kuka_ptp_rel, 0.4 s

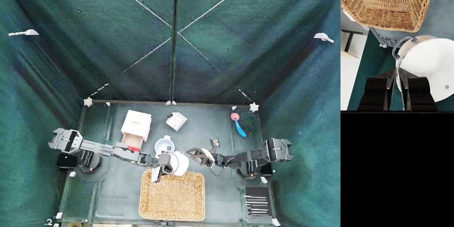R joints -2 -8 67 5 -81 52, 9 -103 236, 6 92 39, -60 -27 75, 55. L joints -9 -7 19 -8 22 -4, -82 -16 237, -18 -83 -53, 98 -9 -19, 4. Camera -281 14 1317, 43 -1 -90, 4 -100 2

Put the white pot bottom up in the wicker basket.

R: GRIP(54.7)
L: PTP_REL {A1 0.06, A2 0.08, A3 0.13, A4 -0.23, A5 -0.31, A6 0.29}
L: GRIP(0.0)
